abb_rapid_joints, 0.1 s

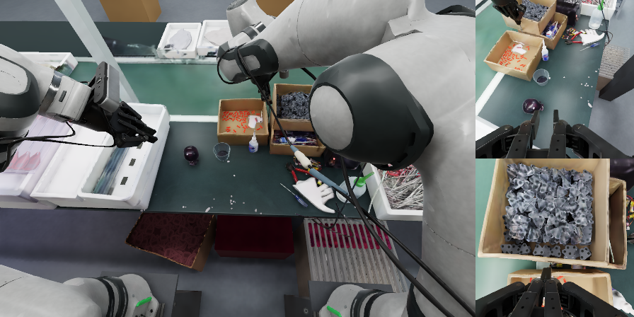R joints 27 41 -5 -82 -16 116 119, 664 -93 129, 2 -32 -95, -100 -2 -1, 2. L joints -12 -33 20 -160 -32 133 96, 388 244 262, 19 -54 -82, -94 -34 0, 25. Camera 53 -13 702, 52 4 -85, 4 -100 -2
T_ROB_R: MoveAbsJ [27.0,41.1,-4.7,-81.9,-15.7,115.7,119.1], vmax, fine, tool0;
T_ROB_R: g_MoveTo 2.3;
T_ROB_L: MoveAbsJ [-11.9,-33.1,19.7,-159.7,-31.7,132.6,95.8], vmax, fine, tool0;
T_ROB_L: g_MoveTo 24.6;

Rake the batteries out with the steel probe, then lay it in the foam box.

T_ROB_R: MoveAbsJ [27.7,36.6,-4.5,-89.3,-15.9,117.5,120.6], vmax, fine, tool0;
T_ROB_R: g_MoveTo 0.0;
T_ROB_L: g_MoveTo 24.7;
